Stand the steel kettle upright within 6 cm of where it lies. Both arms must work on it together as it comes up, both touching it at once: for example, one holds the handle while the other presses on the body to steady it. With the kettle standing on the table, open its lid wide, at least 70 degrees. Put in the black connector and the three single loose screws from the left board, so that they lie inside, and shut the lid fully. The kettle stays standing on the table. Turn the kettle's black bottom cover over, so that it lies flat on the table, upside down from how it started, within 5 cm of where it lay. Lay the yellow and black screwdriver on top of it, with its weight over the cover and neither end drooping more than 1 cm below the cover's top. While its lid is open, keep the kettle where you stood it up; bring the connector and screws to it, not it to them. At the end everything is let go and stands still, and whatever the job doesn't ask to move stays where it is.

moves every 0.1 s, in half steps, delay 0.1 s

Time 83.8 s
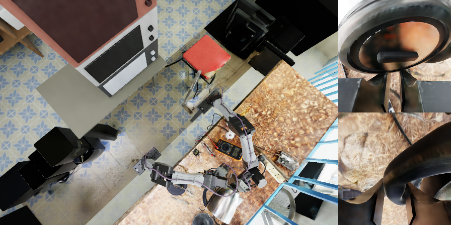C579 R565790185538588472559454433030 L596790183430527434431498572013

R497506506 L504484498493502499500
R497506506 L504484498494502497500
R496506507 L503484497
R496506507 L503486497
R493508507 L500490500
R490508507503500506490 L497492500
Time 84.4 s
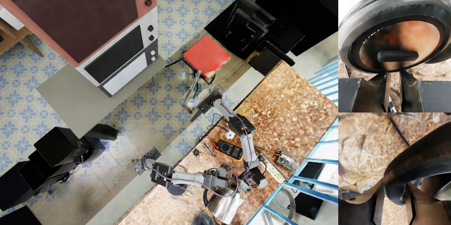C579 R566790185539587472557453433030 L597789182431527433430498572013

R489508506503500506490 L497494500
R489508506503500506490 L497494500
R490508504503500506490 L497494500
R490508504502498507490 L497494500
R490508504502498507490 L497494500
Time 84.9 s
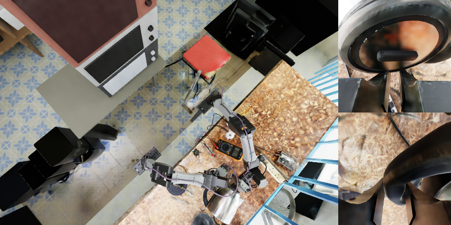C579 R566790185539587472557453433030 L597789182431527433430499572013

R490506504502498507490 L497494500
R492506503 L497494500
R494504503 L499494499
R497502503 L499494499
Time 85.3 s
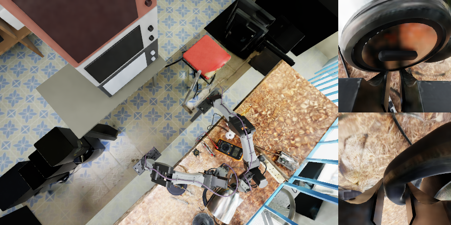C579 R565790185538588472558454432030 L597789183430527434431498572013

L500492497
L500494497
L500494497
L500494497
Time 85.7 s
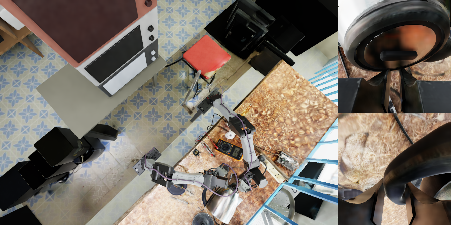C579 R565790185537589472558455432030 L597789183430527434431498572013

L500494497
R503498506506498497490 L501490499
R504498510511498494490 L500486500
R507492515520496488490 L500478503
R508488521528496482490 L500470503499500499500
